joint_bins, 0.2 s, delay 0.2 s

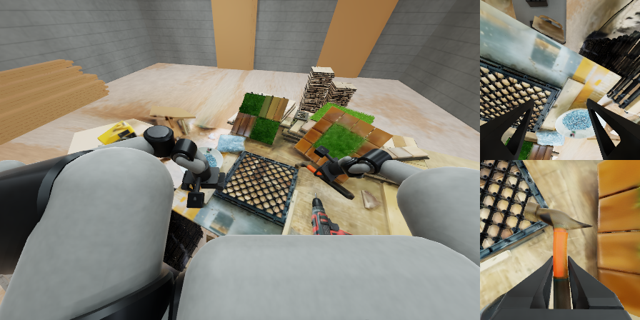R joints -4 75 -15 -120 43 42 -16, 490 -308 68, 45 23 -86, 58 -81 9, 24. L joints -21 79 -28 -139 -34 -48 -78, 346 179 148, 0 0 -100, 2 100 0, 89. Torso joints 640. Base. Camera 68 62 597, 69 0 -72, 0 -100 0

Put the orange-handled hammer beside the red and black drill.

135 141 130 124 142 119 137 0 128 128 128 128 128 128 128 253 128 128 128 128
